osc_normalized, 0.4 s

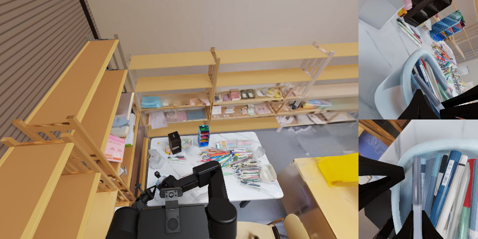R 272 81 136, 13 33 -93, 68 -71 -16, 9. L 288 135 127, 76 -57 -31, -11 -59 80, 0. Camera -125 -39 1252, 67 -2 -74, -7 -100 -3

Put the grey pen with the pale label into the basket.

[-0.003, 0.002, -0.001, 0.002, 0.003, 0.006, 0.94, 0.000, 0.000, 0.000, 0.000, 0.000, 0.000, 1.00]
